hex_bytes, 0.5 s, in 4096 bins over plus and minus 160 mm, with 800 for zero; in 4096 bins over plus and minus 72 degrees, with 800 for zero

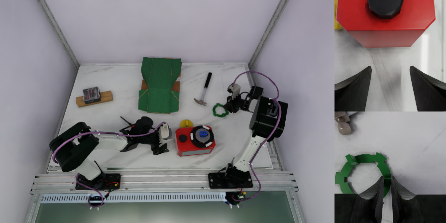R 340 937 605, -56 56 61, 75 2 66, 13. L 3 910 356, 85 52 8, 10 -1 -99, 64. Camera 960, 0 86 51, 100 0 0

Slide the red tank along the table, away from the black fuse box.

8527F98038158287F39178337C49428117F97FD3B0
